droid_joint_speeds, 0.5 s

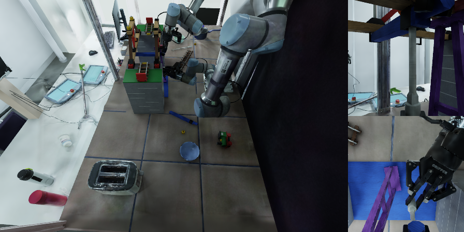R joints 35 -20 92 -115 101 -118, 509 74 348, 27 4 -96, -7 100 2, 20. L joints -19 -126 -99 15 40 -199, 540 81 212, 90 -44 0, -44 -90 0, 20. Camera 384 1118 1019, 2 -57 -82, -100 -5 1

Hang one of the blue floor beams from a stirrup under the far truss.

[0.00, 0.00, 0.00, 0.00, 0.00, 0.00, 1.00, 0.00, 0.00, -0.02, 0.02, 0.00, 0.00, 1.00]
